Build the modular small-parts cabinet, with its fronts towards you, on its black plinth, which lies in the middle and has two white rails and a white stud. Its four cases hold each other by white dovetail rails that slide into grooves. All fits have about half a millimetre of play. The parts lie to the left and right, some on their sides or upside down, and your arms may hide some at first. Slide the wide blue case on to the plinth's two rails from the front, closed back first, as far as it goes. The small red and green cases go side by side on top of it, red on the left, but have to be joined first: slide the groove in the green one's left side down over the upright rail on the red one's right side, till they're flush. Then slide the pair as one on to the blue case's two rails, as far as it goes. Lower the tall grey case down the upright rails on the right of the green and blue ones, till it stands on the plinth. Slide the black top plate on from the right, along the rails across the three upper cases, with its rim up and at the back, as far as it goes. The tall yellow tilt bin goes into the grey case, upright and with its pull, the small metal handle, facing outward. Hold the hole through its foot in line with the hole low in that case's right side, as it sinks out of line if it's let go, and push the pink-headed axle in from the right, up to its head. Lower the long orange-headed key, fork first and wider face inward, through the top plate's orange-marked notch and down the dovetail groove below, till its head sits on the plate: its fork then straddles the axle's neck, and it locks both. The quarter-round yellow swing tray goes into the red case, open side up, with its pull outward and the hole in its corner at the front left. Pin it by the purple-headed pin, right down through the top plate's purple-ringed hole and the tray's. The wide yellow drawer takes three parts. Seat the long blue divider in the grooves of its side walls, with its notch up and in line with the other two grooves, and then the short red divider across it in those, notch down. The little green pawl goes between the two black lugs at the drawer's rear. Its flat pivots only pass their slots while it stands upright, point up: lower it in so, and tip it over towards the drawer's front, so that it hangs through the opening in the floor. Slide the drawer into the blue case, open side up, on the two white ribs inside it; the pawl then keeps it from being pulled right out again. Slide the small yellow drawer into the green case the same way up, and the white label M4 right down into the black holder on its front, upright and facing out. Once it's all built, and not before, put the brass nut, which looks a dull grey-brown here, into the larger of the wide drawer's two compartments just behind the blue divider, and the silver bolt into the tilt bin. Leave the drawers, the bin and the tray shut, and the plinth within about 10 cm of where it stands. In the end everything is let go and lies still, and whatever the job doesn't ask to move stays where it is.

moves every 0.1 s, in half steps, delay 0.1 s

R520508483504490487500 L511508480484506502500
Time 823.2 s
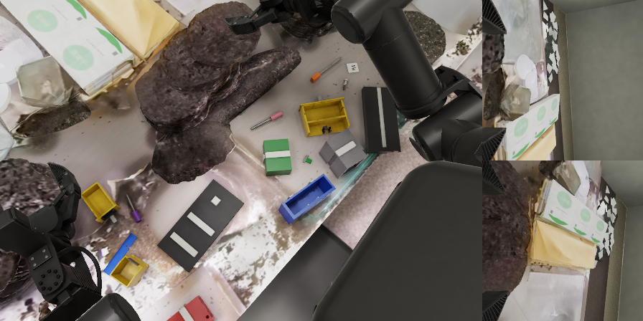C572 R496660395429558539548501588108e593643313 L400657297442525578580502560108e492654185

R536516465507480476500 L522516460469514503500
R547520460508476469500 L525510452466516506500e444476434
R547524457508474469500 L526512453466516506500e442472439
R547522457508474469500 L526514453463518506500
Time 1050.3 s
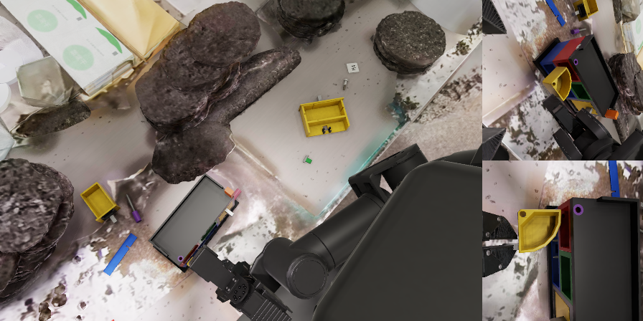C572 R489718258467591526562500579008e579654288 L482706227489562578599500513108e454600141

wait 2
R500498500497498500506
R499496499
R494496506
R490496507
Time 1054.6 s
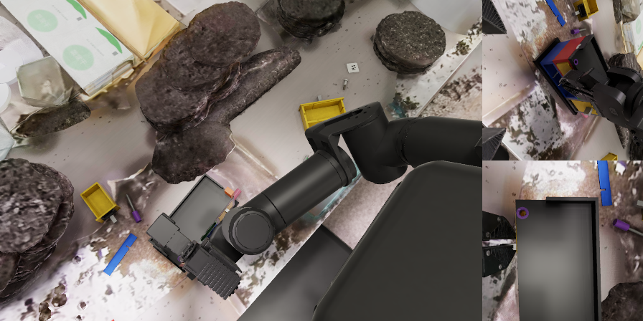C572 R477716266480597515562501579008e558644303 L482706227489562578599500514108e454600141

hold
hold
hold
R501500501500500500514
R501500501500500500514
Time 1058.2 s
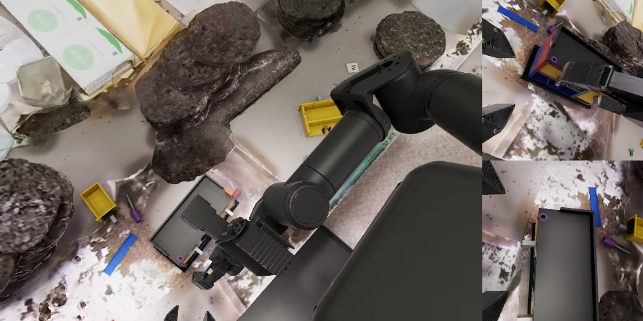C572 R485702265453588496549529582108e576633324 L474699237492573568591533475061e452592140

R545484505482490527500 L469484534490526524500
R543482505482490530500 L472486534489526526500
R545484505482490530500 L474486536490528524500
R547486506482490527500 L475488537489528523500
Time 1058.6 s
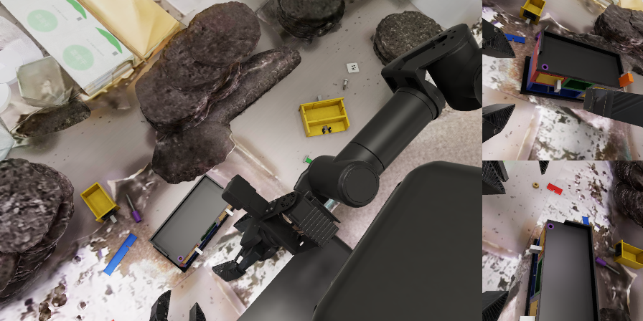C572 R492697266435573480532550580108e596626330 L469697243492577563577545455061e450593143

R545486505482490527500 L471492533489526523500
R544486506482490527500 L475492537490528521500
R545488505482490527500 L474496533488528521500
R544490509483490529500 L474496533488528521500
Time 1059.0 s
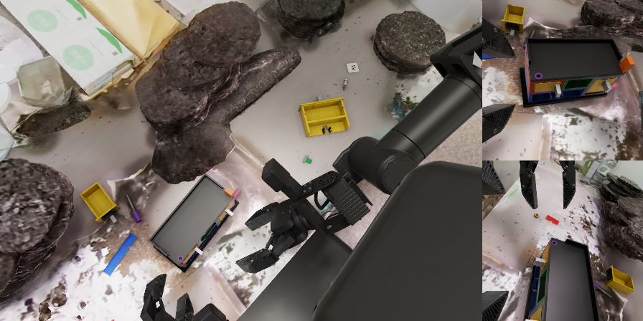C572 R499691266422552465511566574108e611619331 L465696249492582557558551436061e447597148

R530502507492496514500 L474498530489528520500
R514512505 L471502527489528520500
L469502529488530519500
L471502530488530519500
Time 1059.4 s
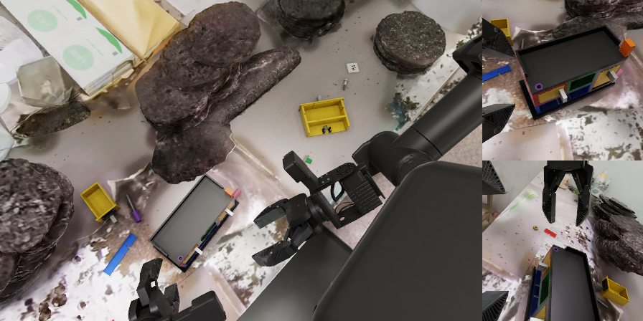C572 R503692267420546462506569572108e616616331 L460696255493585551534550421061e444600153

L468500530489530520500e490512524
L471500527488530519500e490512524
L469500529486528517500
L468498533489530517500
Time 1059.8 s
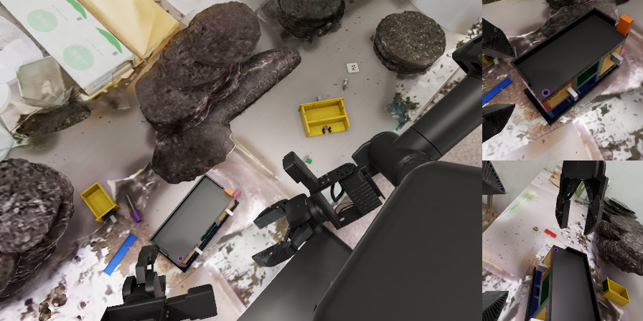C572 R503692267420546462506570572108e616616331 L456697261493589544509545411061e441601159

L467496534489532517500
L465498530489530517500
L465500533490530516500
L465504530488532516500
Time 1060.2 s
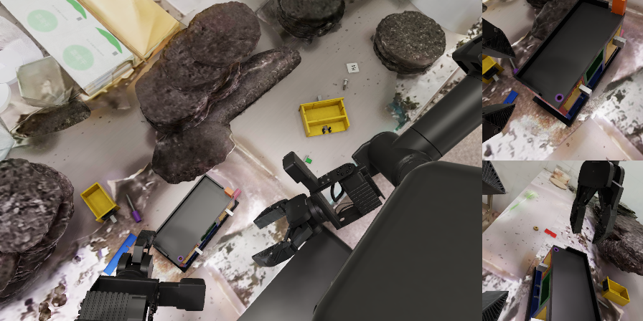C572 R503692267420546462506570572108e616616331 L451697267493592539482537409061e438601167

L465508530488532516500
L467512532489532514500
L467520529487532513500
L465524530486532514500
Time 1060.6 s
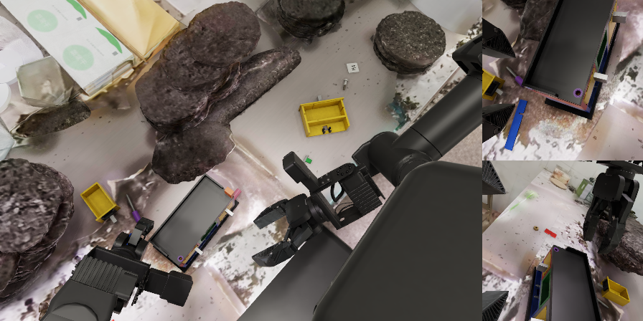C572 R503692267420546462506570572108e616616331 L446700273494594532457527414061e435601177

L465532530486532514500
L468538530487532513500
L468548527489532511500
L468556527487532510500
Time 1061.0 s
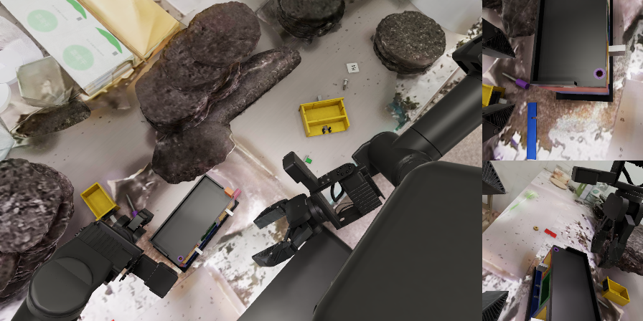C572 R503692267420546462506570572108e616616331 L442708279493596526434515426061e434602192

L468558525487530510500
L472552523489524509500e515520568
L476544516492518506500e515520554
L487524510496510501500
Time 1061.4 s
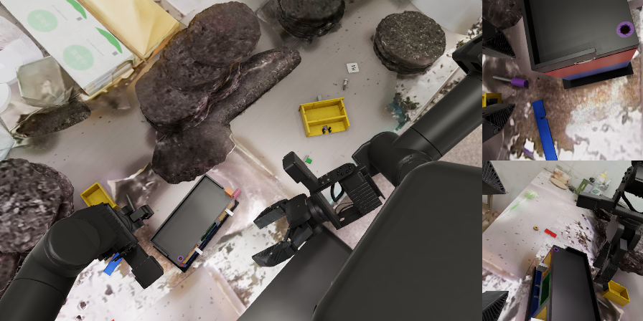C572 R503692267420546462506570572108e616616331 L437719284492598520421506440061e436605205

L489520506496508504500
L487522507496510504500
L489522509496510501500
L487518504496506501500
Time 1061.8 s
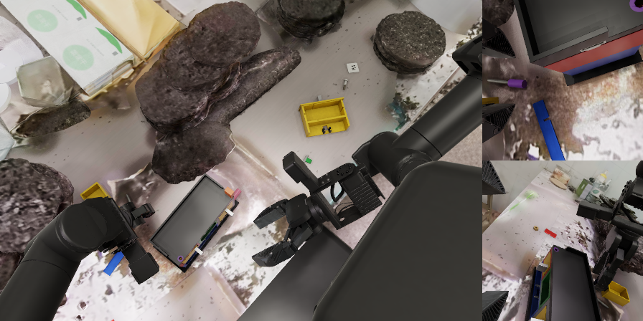C572 R503692267420546462506570572108e616616331 L436723286492598518416503446061e438606212

L487514504497506503500
L490514504497506503500
L492514503497506503500
L492512503497506503500
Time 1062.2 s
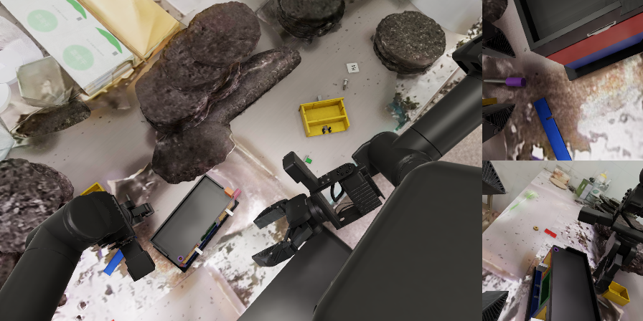C572 R503692267420546462506570572108e616616331 L435726287492598517414501450061e439607216

L492512503
L493506502
L496502499
L496500499
